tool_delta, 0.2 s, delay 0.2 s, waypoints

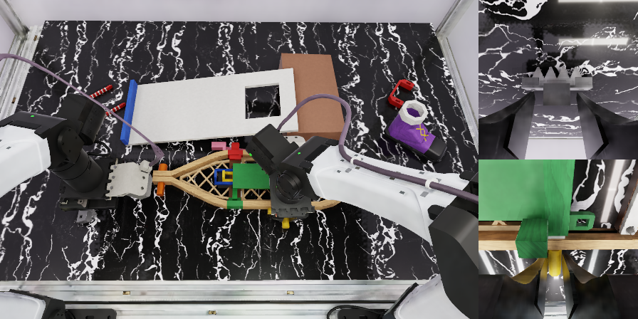R 106 704 227, 4 98 19, 100 -4 4, 15. L -293 672 255, 6 100 0, 0 0 -100, 47. Camera 724, 1 89 45, 100 -1 0

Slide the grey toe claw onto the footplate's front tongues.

R500500499499501500494 L497503508499499498501
